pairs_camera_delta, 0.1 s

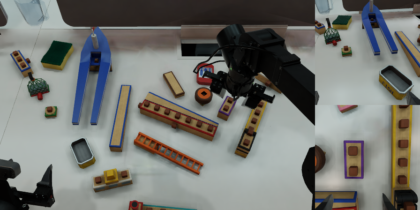R 198 -15 758, 12 37 92, 88 40 -27, 51. L -279 135 633, 14 -62 77, 99 11 -8, 89. Camera 719, 0 -57 -82

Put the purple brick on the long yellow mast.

R: position x=-3 y=-2 z=+17 rotation rx=-0.6 ry=+1.3 rz=+0.2 grip=+1 | L: position x=+0 y=+0 z=+0
